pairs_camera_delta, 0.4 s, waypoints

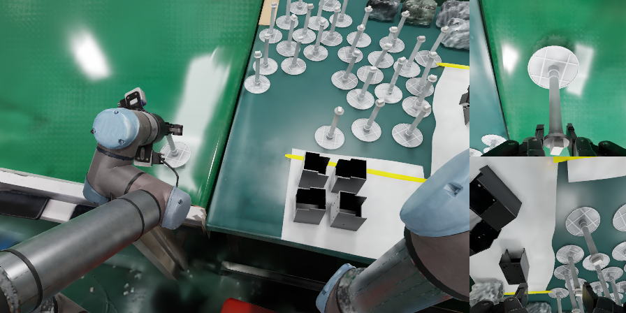R 631 -128 830, 24 -9 97, -94 -27 21, 65. L -190 -80 907, 12 -10 99, -99 -10 11, 28. Camera 880, -4 -53 -85

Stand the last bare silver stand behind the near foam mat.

R: position x=+0 y=+0 z=+0 grip=+1 | L: position x=+115 y=-97 z=+21 rotation rx=+0.6 ry=+3.9 rz=+5.9 grip=-28
